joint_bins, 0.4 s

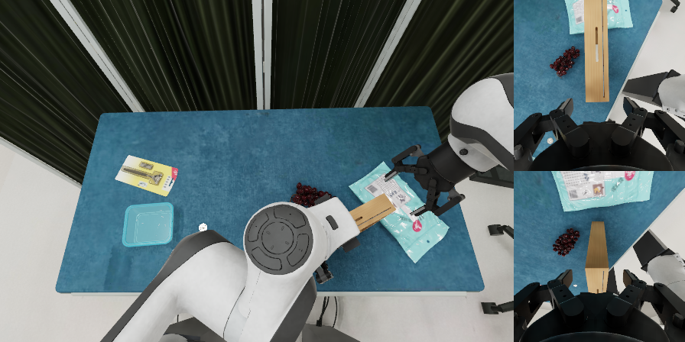R joints 9 -5 -22 -128 18 101 -7, 420 -274 262, -26 40 -88, -84 -54 1, 82. L joints -14 -32 -34 -153 -31 138 -12, 293 -72 267, 15 -23 -96, -85 -53 0, 82. Camera 193 10 867, 40 6 -92, 9 -100 -3

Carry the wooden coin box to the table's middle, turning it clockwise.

131 130 129 119 131 139 127 198 129 143 123 126 129 144 127 198
